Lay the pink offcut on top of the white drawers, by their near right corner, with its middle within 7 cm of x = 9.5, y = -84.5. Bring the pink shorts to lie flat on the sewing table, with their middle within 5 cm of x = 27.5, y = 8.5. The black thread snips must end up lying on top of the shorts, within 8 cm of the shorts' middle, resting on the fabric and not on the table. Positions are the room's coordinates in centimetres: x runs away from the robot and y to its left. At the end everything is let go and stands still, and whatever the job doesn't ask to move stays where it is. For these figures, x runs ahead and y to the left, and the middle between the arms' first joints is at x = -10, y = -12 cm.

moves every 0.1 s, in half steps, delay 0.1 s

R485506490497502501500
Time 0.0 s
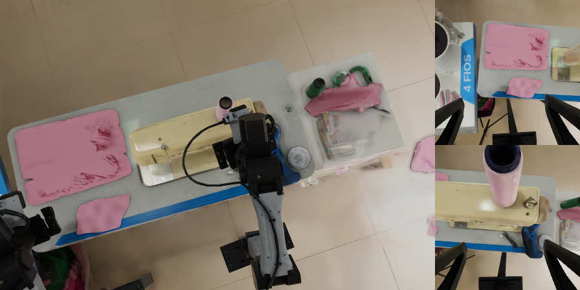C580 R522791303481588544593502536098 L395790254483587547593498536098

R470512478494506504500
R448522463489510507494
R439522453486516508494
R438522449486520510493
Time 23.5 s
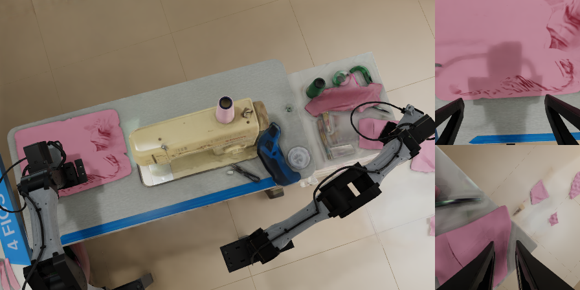C580 R649872320522592534588497453003 L397846285494598519596500529098

R497538501502502507500
R495536502502502507500
R496536500502502507500
R496532500502500507500
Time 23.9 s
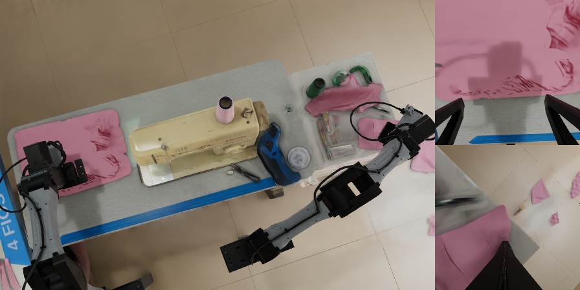C580 R649874320521592534588498452000 L397846285494598519596500529098

R491498501
R485474499
R475448497
R465422497
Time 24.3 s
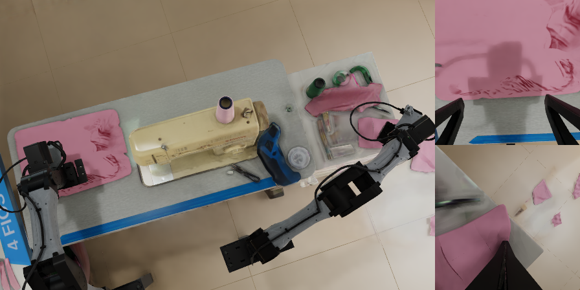C580 R649874321520591535588499452000 L397846285494598519596500529098

R453396499
R447378505
R443370508
R442374506502500494500
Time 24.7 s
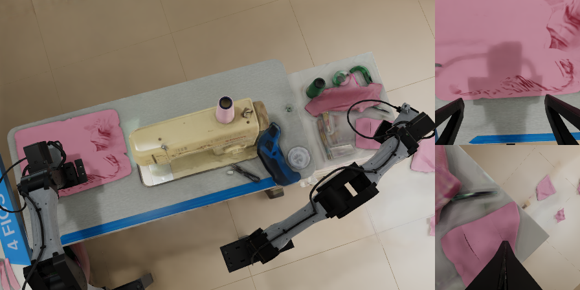C580 R641864321517593534588502453000 L397846285494598519596500529098

R440384501
R441392497
R440396494
R439398492498504495500
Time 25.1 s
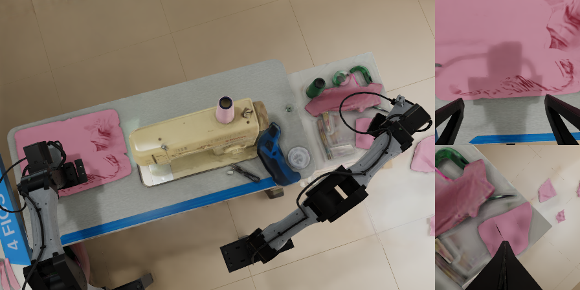C580 R633853323516592535588502453000 L397846285494598519596500529098

R433402492498504493500
R428406492500504494500
R424414492500504494500
R424420492500504494500
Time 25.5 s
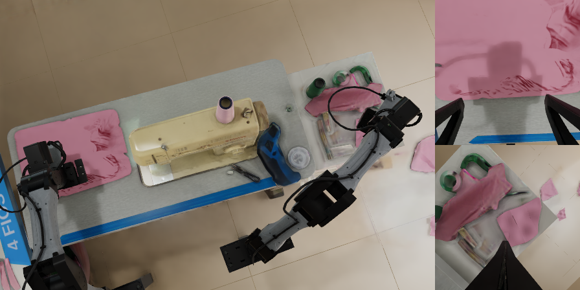C580 R621842324516592535589502454000 L397846285494598519596500529098

R420430491498504493500
R420440491498504493500
R444450489498504493500
R453458489501506492500
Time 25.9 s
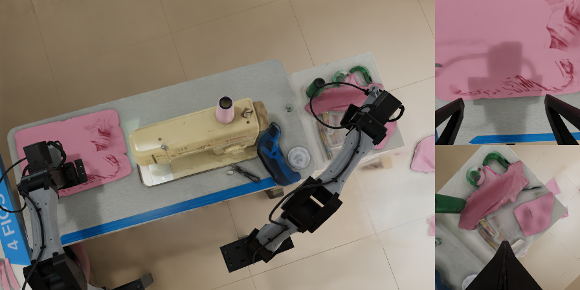C580 R609837325515593534589502454000 L397846285494598519596500529098

R461462490501506492500
R459464489501506492500
R465458495504504491500
R472460496504504489500
